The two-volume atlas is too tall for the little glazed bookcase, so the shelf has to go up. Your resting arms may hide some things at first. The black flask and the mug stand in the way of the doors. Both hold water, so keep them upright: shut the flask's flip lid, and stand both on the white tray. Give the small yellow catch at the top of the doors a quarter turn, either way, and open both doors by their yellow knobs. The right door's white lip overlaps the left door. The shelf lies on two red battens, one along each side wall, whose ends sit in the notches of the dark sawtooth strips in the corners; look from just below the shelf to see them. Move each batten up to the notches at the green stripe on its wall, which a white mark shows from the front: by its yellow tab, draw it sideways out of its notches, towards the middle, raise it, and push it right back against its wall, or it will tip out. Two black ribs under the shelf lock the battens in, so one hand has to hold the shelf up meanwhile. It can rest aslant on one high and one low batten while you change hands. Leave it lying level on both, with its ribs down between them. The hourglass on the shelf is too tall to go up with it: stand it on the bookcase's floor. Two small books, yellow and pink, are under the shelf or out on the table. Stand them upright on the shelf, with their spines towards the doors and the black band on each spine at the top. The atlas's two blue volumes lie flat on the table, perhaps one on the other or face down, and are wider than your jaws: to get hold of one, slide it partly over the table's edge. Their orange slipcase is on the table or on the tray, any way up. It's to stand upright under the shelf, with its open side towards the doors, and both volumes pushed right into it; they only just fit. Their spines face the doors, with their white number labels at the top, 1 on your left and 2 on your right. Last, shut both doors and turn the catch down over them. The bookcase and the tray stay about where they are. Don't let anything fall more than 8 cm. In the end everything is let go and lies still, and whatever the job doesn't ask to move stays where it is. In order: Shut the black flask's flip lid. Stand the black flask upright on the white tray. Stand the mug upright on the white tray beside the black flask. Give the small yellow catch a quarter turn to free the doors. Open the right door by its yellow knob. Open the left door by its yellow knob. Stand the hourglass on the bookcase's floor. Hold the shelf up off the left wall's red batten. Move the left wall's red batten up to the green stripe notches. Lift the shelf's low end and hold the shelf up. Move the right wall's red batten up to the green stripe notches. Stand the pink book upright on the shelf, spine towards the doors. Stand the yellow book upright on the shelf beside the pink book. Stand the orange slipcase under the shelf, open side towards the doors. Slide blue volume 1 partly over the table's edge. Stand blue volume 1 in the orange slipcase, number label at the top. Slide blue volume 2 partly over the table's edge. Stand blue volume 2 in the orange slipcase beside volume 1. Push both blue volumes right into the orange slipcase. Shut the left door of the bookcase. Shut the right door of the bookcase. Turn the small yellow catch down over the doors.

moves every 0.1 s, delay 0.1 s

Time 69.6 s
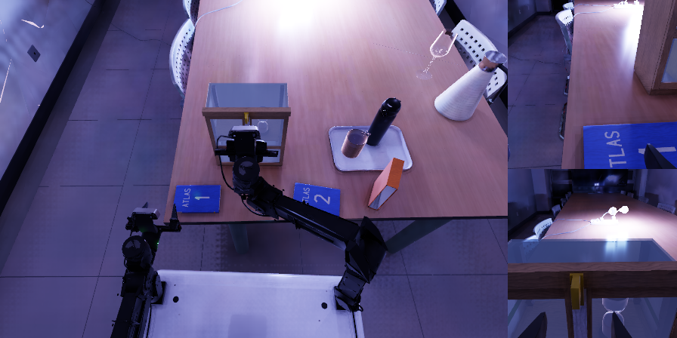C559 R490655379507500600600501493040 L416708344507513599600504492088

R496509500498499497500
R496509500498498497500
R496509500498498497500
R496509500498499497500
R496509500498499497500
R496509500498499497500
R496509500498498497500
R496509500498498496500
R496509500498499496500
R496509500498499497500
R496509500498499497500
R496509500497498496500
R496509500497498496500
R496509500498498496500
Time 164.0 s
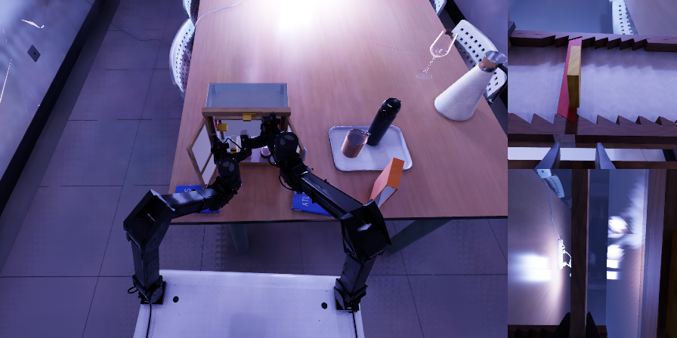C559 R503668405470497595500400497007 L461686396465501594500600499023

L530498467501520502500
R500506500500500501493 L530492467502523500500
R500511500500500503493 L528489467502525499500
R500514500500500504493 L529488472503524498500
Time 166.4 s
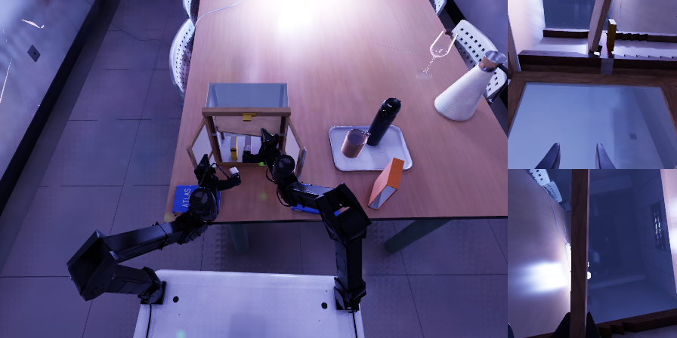C559 R503690405472489595520402494007 L457677371490500600500600500023

R500507500 L527503498499514502500
R500507500 L527503498500514502500
R500507500 L527503498500514502500
R500507500 L527503498500514502500
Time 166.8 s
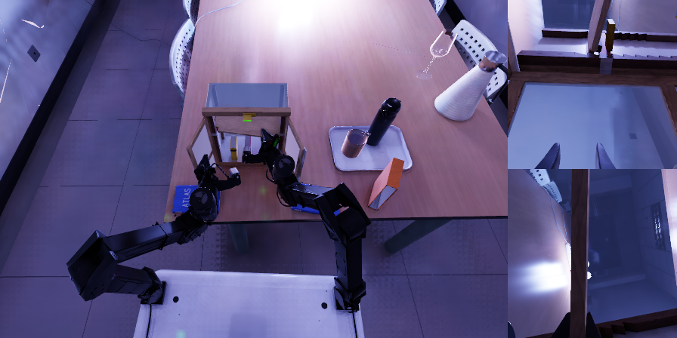C559 R503690405472489595520402494007 L457677371490500600500600500023

R500507499 L527504498499514502500
R500506500 L528504497499514502500
R500502500 L528504497499514502500
R500502500 L528504497499514502500
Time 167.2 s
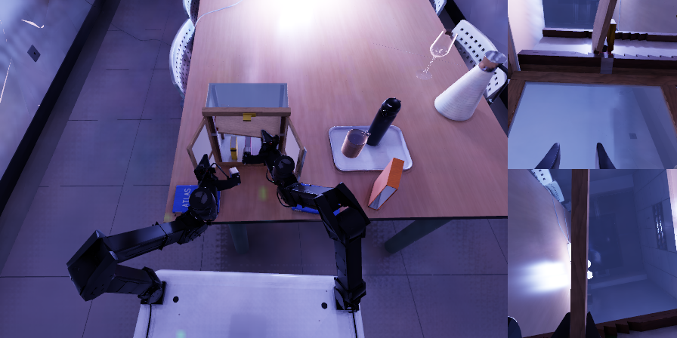C559 R503692405472489595520402495007 L457677371490500600500600500023

R500502500 L528503498499514502500
R500502500 L528503498500514502500
R500502500 L528503498500514502500
R500502500 L528503498500514502500
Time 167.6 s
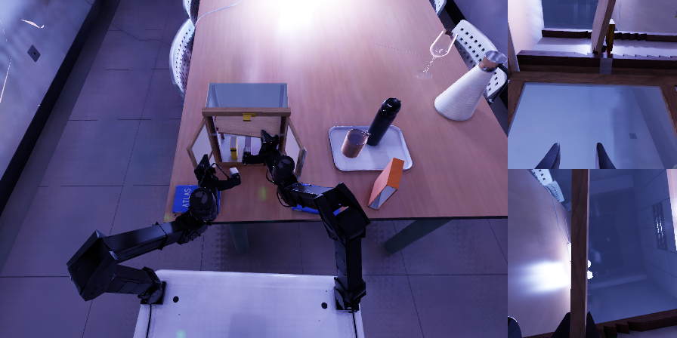C559 R503692405472489595520402495007 L457677371490500600500600500023

R500502500 L528504498499514502500
R500502500 L528503497499514502500
R500502500 L528504497499514502500
R500502500 L528503498500514502500
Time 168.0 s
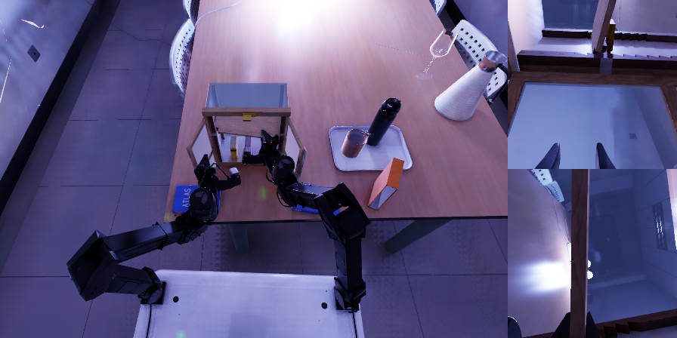C559 R503692405472489595520402495007 L457677371490500600499600500023

R500502500 L528503498500514502500
L528503498500514502500
L528504498499514502500
L527504497499514503500
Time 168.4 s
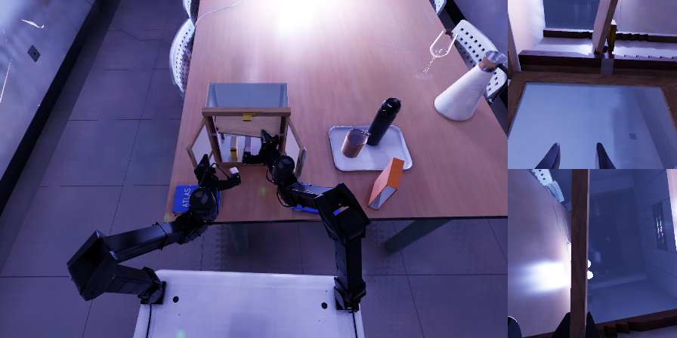C559 R503692405472489595520402495007 L457677371490500600500600500023

R500502500499500500517 L527504497499514503500
R500502500499500500517 L528503498499514502500
R500501500500500499513 L528504498499514502500
L528504498500514502500
L528503498500514502500
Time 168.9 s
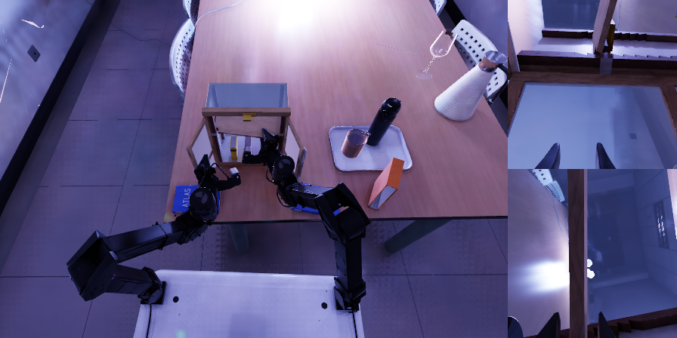C559 R503692405472490596521402496023 L457677371490500600499600500023

L527503498500514502500
L527504497499514503500
L527504497499514503500
L527504498499514503500
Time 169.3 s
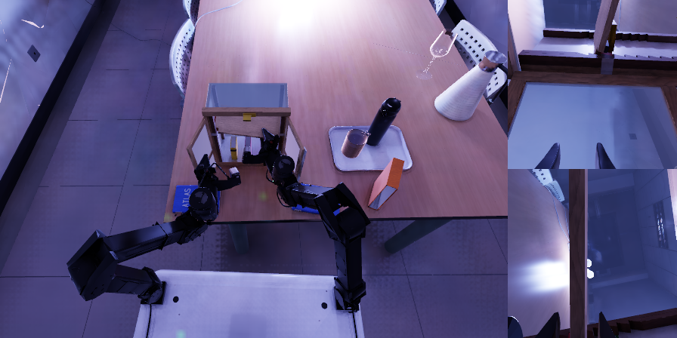C559 R503692405472490596520402495023 L457677371490500600500600500023

L528504498499514503500
L527504498499514502500
L527504497499514502500
L528504497499514502500
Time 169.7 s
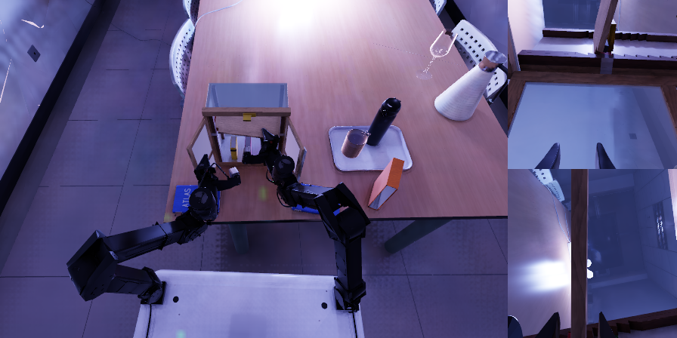C559 R503692405472490596520402495023 L457677371490500600500600500023

L528503498500514502500
L528504498500514502500
L528503498500514502500
L528504497499514503500
L527504497499514503500
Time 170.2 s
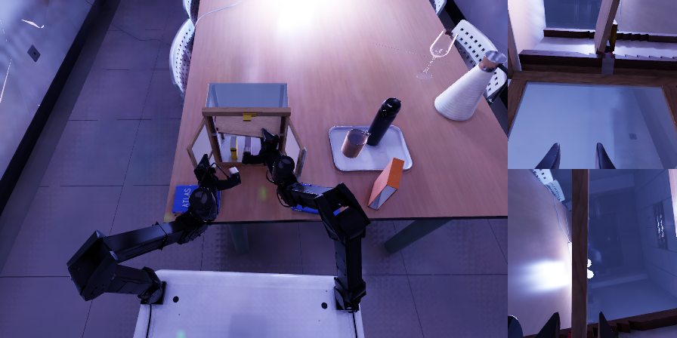C559 R503692405472490596519402495023 L457677371490500600500600500023

L528504498499514503500
L528504498499514503500
L527504497499514503500
L528504497499514503500
L528504498499514502500
L528504498499514502500
L528504498499514502500
L528504498500514502500
L528503498500514502500
L523502498500512502500
L521502498500511502500
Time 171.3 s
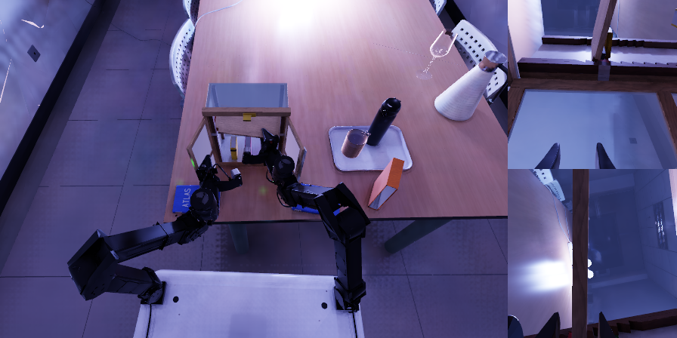C559 R503692405472490596519402495023 L458677371493500600499600500023

L521502498500511502500
L520502498500511502500
L520502498500511502500
L520502498500511502477
L520501498500511501477
L520501498500511501491
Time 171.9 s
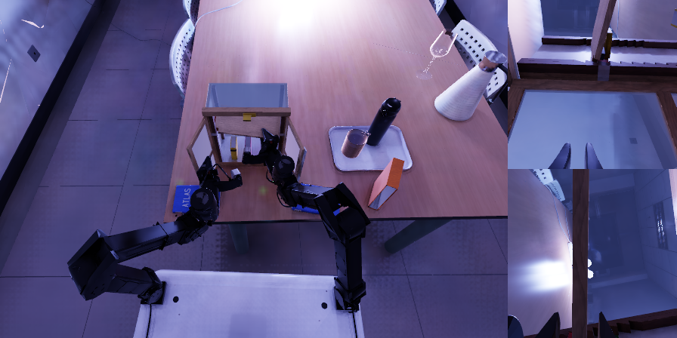C559 R503692405472490596519402495023 L459678371494500600499600500005

L517501499500508501500
L516502499500508501500
L515501499500508501500
L514501499500508501500
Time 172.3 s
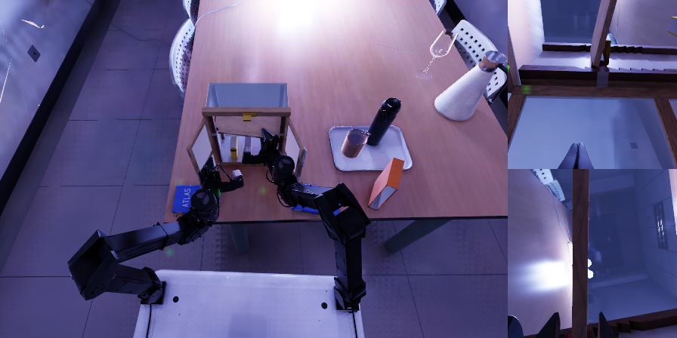C559 R503692405472490596519402495023 L460678371496500600499600500000

L514501499500508501500
L514501499500507501500
L514501499500507501500
L515501499500508501500
L515501499500508501500
L515501499500508501500
L514501499500508501500
L514501499500508501500
L511501499500506501500
L510501499500505501500
L510501499500505501500
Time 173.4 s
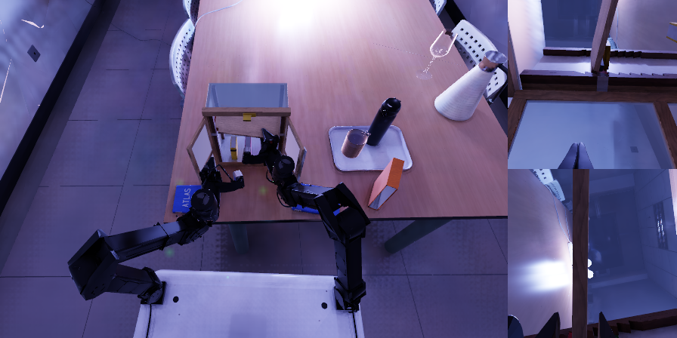C559 R503692405472490596519402495023 L461678371498500600498600500000

L510501499500505501500
L510501499500505501500
L510501499500505501500
L509501500500505501500
L509501500500505501500
L509501500500505501500
L509501499500505501500
L509501499500505501500
L507501500500504500500
L507501500500503500500
L506501499500503500500
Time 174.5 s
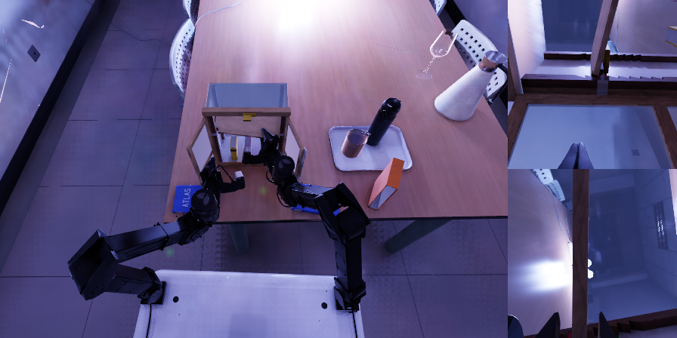C559 R503692405472490596519402495023 L462678371500500600498600500000

L506501499500503500500
L506500499500503500500
L506500499500503500500
R503501492 L506500499500503500500
R506502484 L506500499500503500500
R509500474500501500500 L506500499500503500500
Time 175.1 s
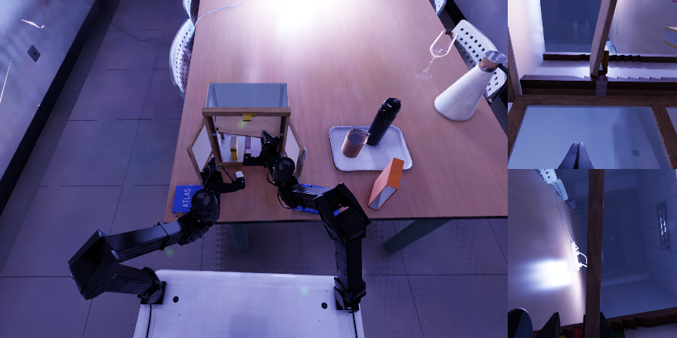C559 R503694404472491596519402497023 L462678371500500600498600500000

R510502467500503499500 L505500500
R507501478 L503500500
R506509486500508496500
R508516487500514493500
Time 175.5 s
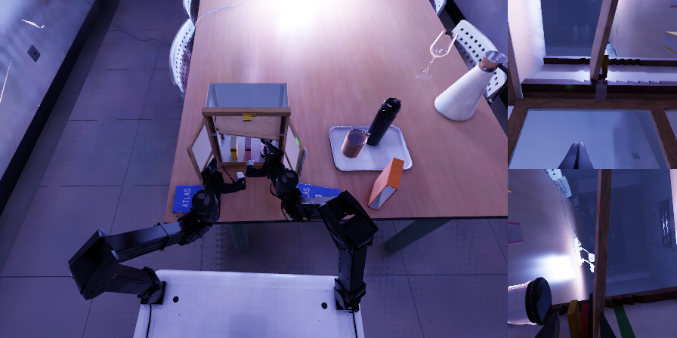C559 R506696394473493596517402498023 L463678370501500600498600500000

R508521486500518492500 L504500507500503502524
R510524488499519491500 L507499514500504504524
R512520481500517492500 L511498524499506508515
R514517473500514493500 L513498529499508510500
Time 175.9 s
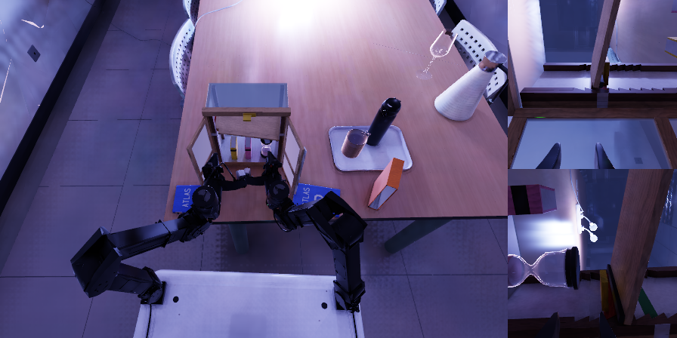C559 R509705388494497600505400497023 L465677374505500600495600500022

R510510478500509496500 L510500522499507508500
R509503478501505498500 L510501520500507507500
R509501475 L510500521500506507500
R507498475 L509500520500506507500
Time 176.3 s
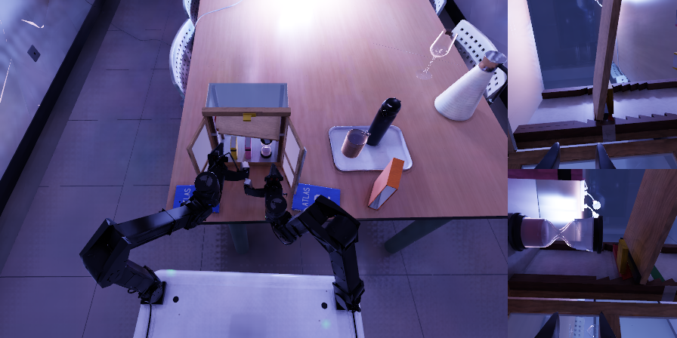C559 R512711378504499600498400499023 L469677383513502599486599500023

R506495481 L507500514500504506500
R504496491 L505505511500503504500
R502496497 L503508509
R501496499 L502508508
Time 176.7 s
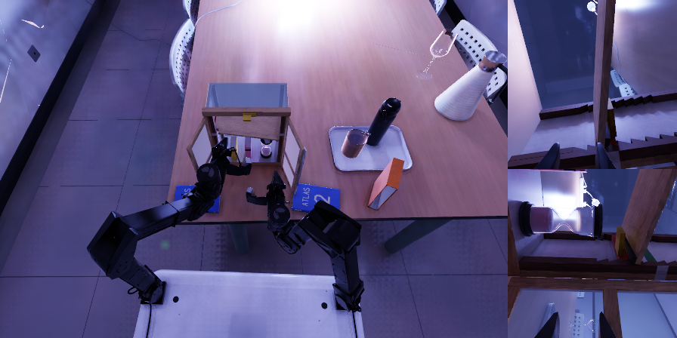C559 R514710372504498600498400498023 L472679389518503598480598500023

R501497499 L502504507
R500497499 L501502506501501500500
R500497499 L501502506
R500497499 L501502506
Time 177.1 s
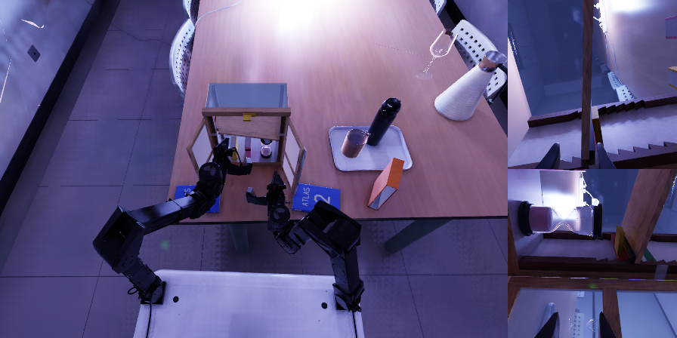C559 R514710372504498600498400498023 L472682391518504598479598500023

R500497500 L502504505501501501500
R500497500 L501501504
R500497500 L500498502
R500497500 L500497501
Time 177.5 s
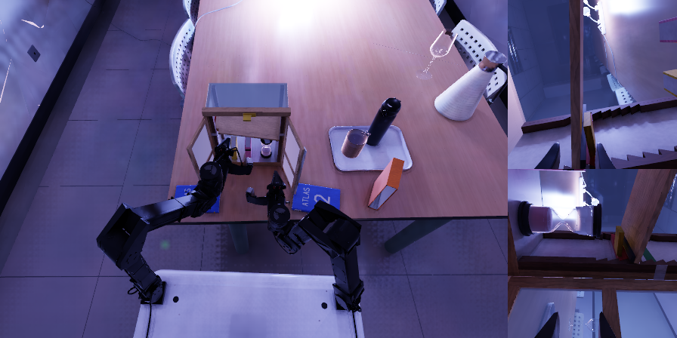C559 R514710372504497600498400498023 L473684393519505598478598500023

R500498500 L500497501
R500498500 L500497501
R500497500 L499498501
R500498500 L499498501
R500498500 L500498501
R500497500
R500498500 L500498500
R500498500 L500498500
R500498500
R500498500 L500498500
R500498500 L500498500
R500498500
R500498500
R500498500
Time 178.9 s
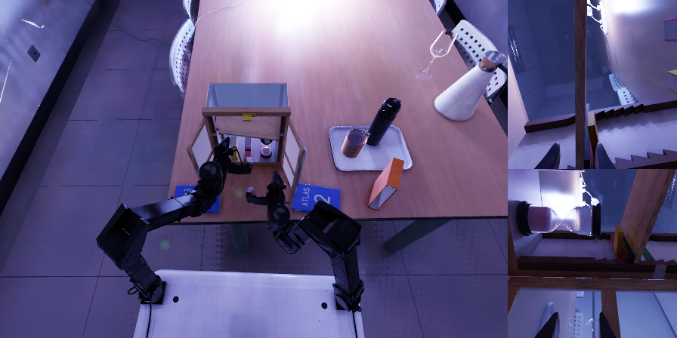C559 R514710372505497600498400497023 L473683393519504598478598501023

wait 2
L501500510
L503500518
L503501520
L502502511
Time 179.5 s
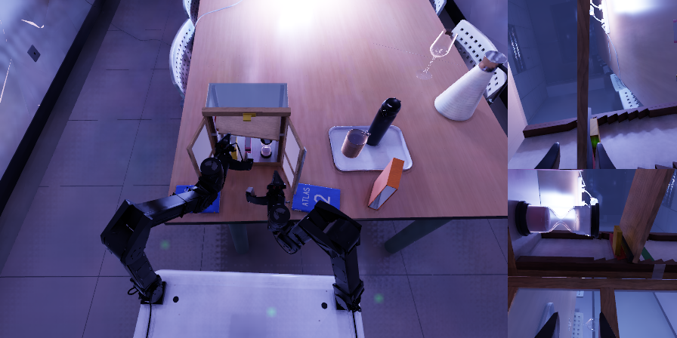C559 R514710372505497600498400497023 L474682397519503598479598501023

L502502509
L502501510
L502502510
L502502509
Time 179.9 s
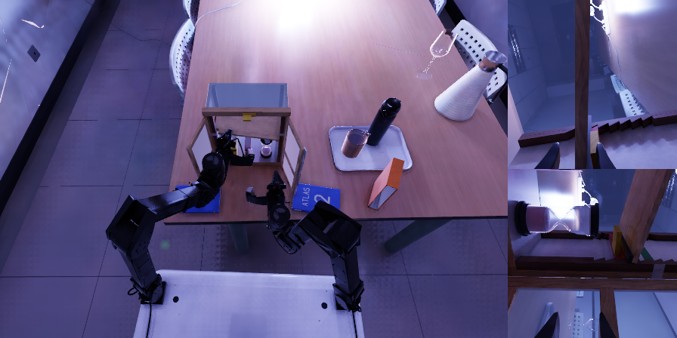C559 R514710372505497600499400497023 L474683401519503598479598501023

L502501508
L501502508
L501502508
L501502506
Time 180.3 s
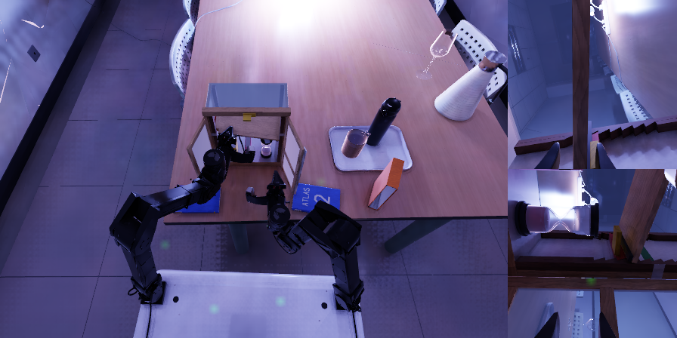C559 R514710372505497600499400497023 L475683403520503598479598502023

L501501503
hold
hold
hold
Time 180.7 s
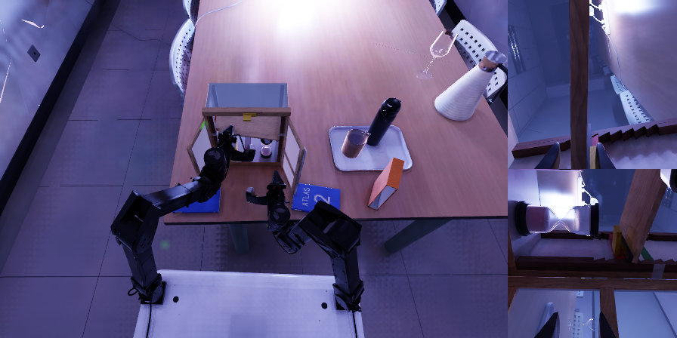C559 R514710372505497600499400497023 L475683405520503598479598501023

hold
L500501500500500500477
L500501500500500500477
L500500500500500500491
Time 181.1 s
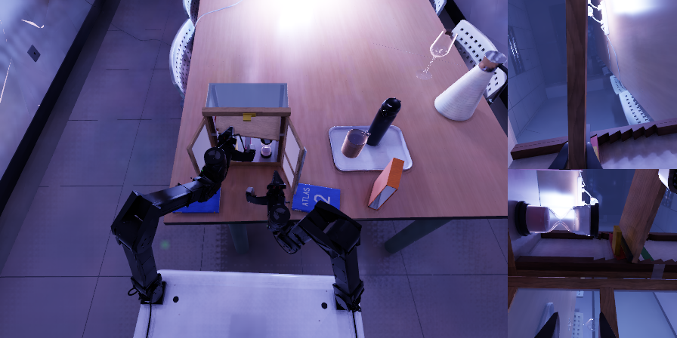C559 R514710372505497600499400497023 L475683405519503598478598501008

L500500500500500500494
L500500500500500500494
L500500500500500500494
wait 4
R499495509500503500500 L500492500500500497494
R498490518500507500500 L500484500500500495494
R497488527499510500500 L499474499501500492494
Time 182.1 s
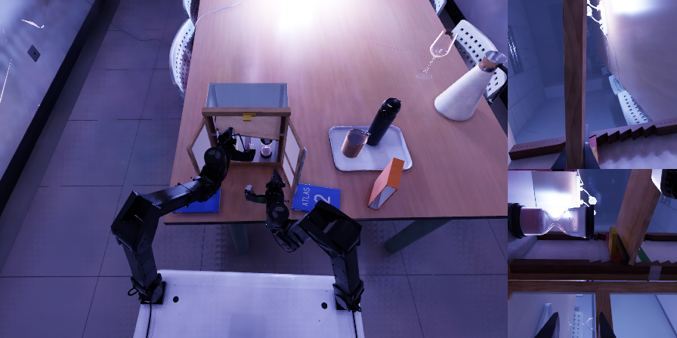C559 R513708374507496600500400496023 L475683405519505598479598500007

R499490530498511499500 L499466498502500490494
R499494528497510498500 L499463498503500489494
R500500517497506498500 L500471499503500491494
R500501513498505498500 L500477499503501492494
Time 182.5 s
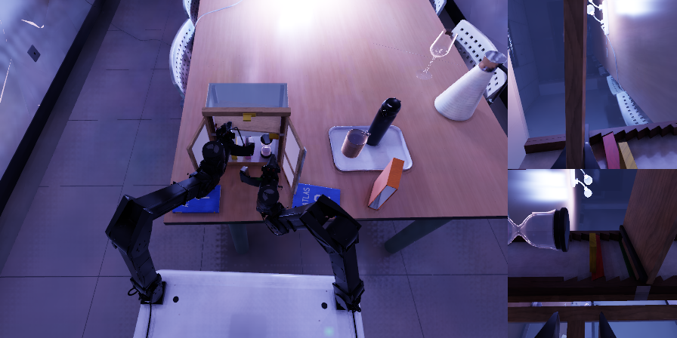C559 R512701384519496598500400495023 L475676405519505598485599498007

R500499514499505499500 L500478498503501493494
R499498515499505499500 L501474498503501492494
R500499512498504499500 L501474498504501492494
R500501510498504498500 L501478498504501493494
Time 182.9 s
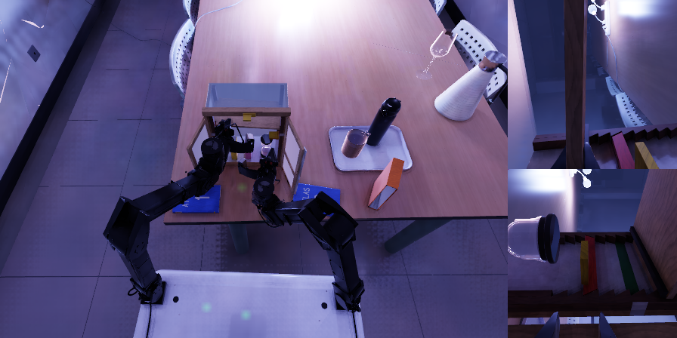C559 R511699389525496597500400495023 L474673406519505598490599497007

R501502509498503499500 L501479498504501494494
R501502508499503499500 L501478498504501494494
R501501508499503499500 L501476497504501493494
R500501508499503499500 L501475497504501492494
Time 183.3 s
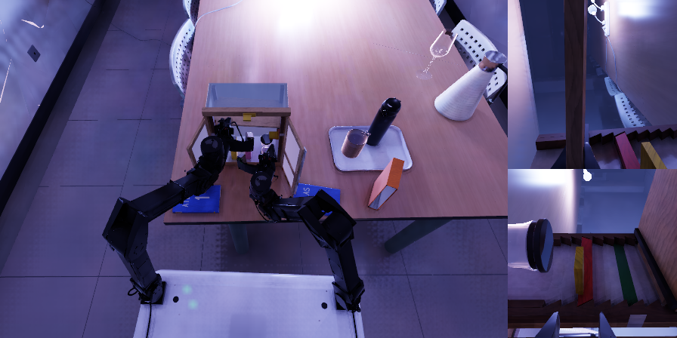C559 R511698392528496596499400496023 L474671406519505598491600496007

R500502506 L501477498504501493494
R501504503 L501482498504501495494
R501504502 L501485498504501496494
R501504502 L501485498504501496494
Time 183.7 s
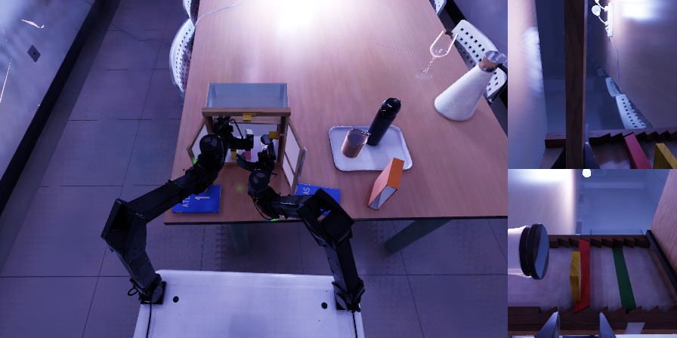C559 R511698394530496595499400496023 L474669406519504598494600497007

R501504502 L501485498504501496494
R501504501 L501485498504501496494
R501504501 L501485498504501496494
R501503501 L501486498504501496494
R501502501 L501490498503500497494
